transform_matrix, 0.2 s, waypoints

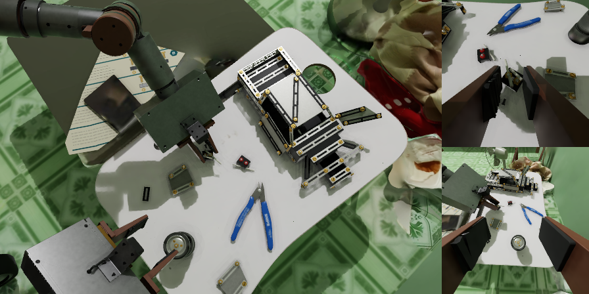R 493 -48 204, 75 17 -64, 23 -97 0, 56. L 638 78 44, 10 -69 -72, -99 -14 0, 22. Camera 570 -114 719, 14 26 -96, 87 -50 -1
right matrix: 0.623 0.227 0.749 0.493 0.146 -0.974 0.174 -0.048 0.769 0.001 -0.640 0.204; gripper: 0.056
left matrix: 0.108 -0.989 0.097 0.638 -0.712 -0.145 -0.687 0.078 0.694 0.005 -0.720 0.044; gripper: 0.022

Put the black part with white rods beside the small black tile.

right matrix: 0.627 0.227 0.745 0.492 0.144 -0.974 0.176 -0.049 0.765 -0.003 -0.643 0.201; gripper: 0.055
left matrix: 0.105 -0.989 0.104 0.634 -0.716 -0.148 -0.682 0.081 0.690 -0.003 -0.724 0.068; gripper: 0.007
